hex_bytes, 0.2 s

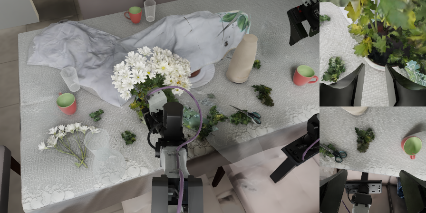R 491 558 709, -21 89 42, 88 -2 47, 87. L -25 742 507, -41 34 85, 88 -9 46, 34. Camera 867, 0 81 59, 100 0 0

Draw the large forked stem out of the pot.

8008008008008008000007BC80E84F8158597EB9EE
